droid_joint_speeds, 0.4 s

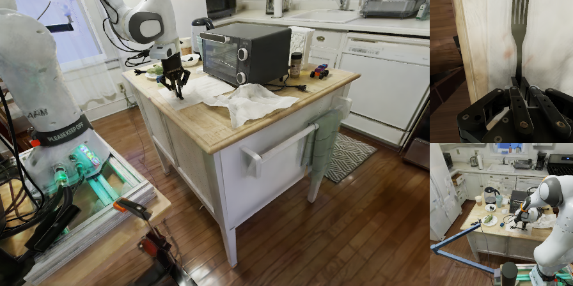R joints 12 8 -2 -153 13 162 105, 423 78 29, 3 7 -100, 96 -27 1, 12. Camera -18 -644 377, 51 61 -60, 71 -70 -11

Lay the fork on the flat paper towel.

[0.00, 0.03, 0.01, 0.00, 0.02, 0.03, -0.01, 1.00]
